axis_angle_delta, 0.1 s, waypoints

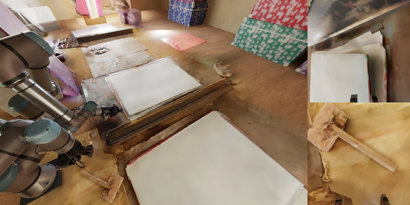R 259 -260 206, 0 0 -100, -96 29 0, 50. L 538 68 48, 87 0 -50, -50 0 -87, 19. Camera 492 -586 845, 33 56 -76, 87 -50 1

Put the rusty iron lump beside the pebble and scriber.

right position: 0.0 0.0 0.0; rotation: -0.34 0.28 0.90 0.2; gripper: 4.9
left position: -3.1 1.4 6.0; rotation: -0.69 -0.45 -0.57 0.2; gripper: 5.9
